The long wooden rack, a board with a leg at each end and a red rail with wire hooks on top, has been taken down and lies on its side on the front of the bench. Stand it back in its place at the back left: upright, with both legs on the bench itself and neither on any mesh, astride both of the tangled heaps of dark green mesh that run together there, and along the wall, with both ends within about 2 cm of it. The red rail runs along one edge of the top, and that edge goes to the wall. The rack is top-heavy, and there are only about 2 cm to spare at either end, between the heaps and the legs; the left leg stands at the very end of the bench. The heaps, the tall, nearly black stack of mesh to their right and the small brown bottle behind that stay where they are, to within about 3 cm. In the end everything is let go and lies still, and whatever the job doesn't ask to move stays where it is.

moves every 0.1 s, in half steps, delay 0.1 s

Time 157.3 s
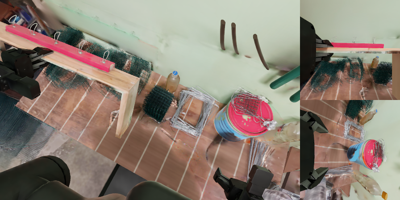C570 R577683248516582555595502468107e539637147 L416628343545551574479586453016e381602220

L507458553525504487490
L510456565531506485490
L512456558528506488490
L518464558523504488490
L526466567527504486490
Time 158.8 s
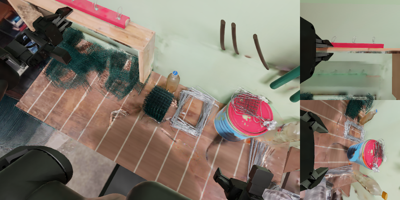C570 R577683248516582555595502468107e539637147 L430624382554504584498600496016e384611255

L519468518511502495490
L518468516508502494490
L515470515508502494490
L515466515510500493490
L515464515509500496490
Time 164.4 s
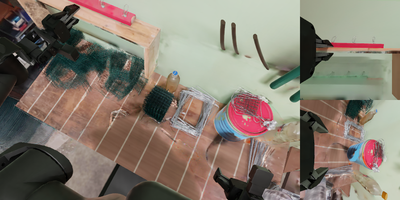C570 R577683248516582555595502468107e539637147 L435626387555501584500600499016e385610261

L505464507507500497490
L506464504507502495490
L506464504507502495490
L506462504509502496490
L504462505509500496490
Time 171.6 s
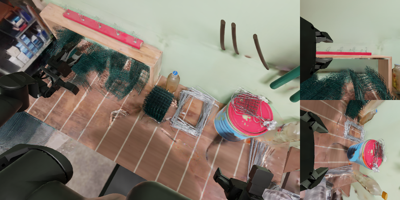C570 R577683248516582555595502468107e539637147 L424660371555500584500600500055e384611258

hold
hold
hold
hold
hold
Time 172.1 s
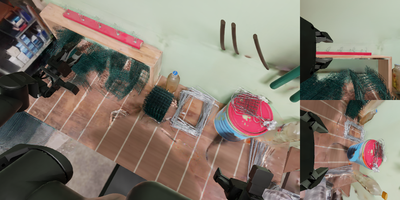C570 R577683248516582555595502468107e539637147 L424660371555500584500600500055e384611258

done
